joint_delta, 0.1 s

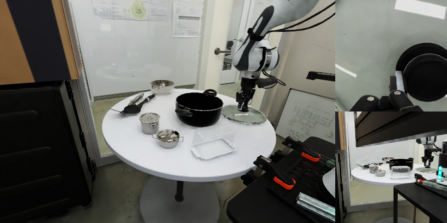R joints -20 32 -7 -122 10 154 -35, 501 -266 51, 0 0 -100, 0 100 0, 48. Camera 44 552 423, 74 -50 -44, -55 -83 2

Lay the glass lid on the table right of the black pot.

R494500505504504498493460
